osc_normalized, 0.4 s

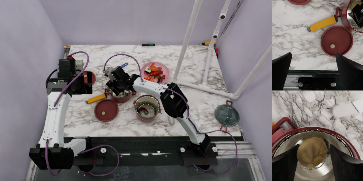R 379 152 32, 43 48 -76, 78 -63 4, 61. L 259 310 225, 57 1 -82, 2 -100 0, 86. Camera -169 51 972, 49 -2 -87, -1 -100 1

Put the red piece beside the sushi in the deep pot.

[0.039, -0.113, 0.368, -0.034, 0.068, -0.109, -0.41, 0.000, 0.000, 0.000, 0.000, 0.000, 0.000, -1.00]
